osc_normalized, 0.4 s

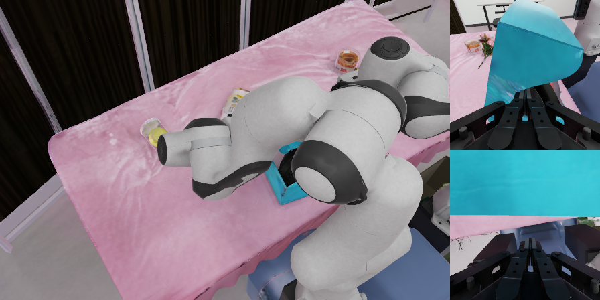R 236 36 272, 0 1 -100, -15 -99 -1, 2. L 374 194 204, -9 -87 -48, -99 12 -3, 1. Camera -154 637 1213, 48 -28 -84, -51 -86 0

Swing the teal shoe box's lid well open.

[0.297, -0.035, 0.091, 0.000, -0.003, 0.004, 0.99, 0.016, 0.000, 0.008, -0.001, 0.005, 0.003, 0.99]
